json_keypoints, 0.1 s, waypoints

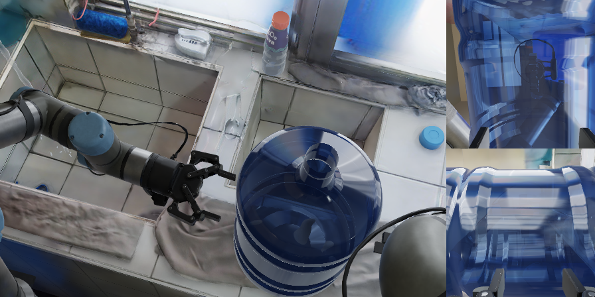R 279 -485 402, 0 100 0, 0 0 -100, 60. L 293 -173 408, -10 -99 -1, 99 -10 5, 87. Camera -93 -261 1452, 42 11 -90, 25 -97 0
{"right": {"points": [279.9, -605.0, 401.6, 279.5, -485.1, 441.8, 279.4, -484.8, 362.1]}, "left": {"points": [304.8, -53.7, 409.5, 345.8, -178.6, 411.2, 239.3, -167.6, 405.4]}}

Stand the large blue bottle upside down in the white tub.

{"right": {"points": [279.0, -604.9, 400.8, 279.4, -485.4, 441.9, 279.5, -484.6, 362.0]}, "left": {"points": [281.1, -47.3, 400.9, 334.6, -167.4, 400.9, 227.1, -167.1, 400.6]}}
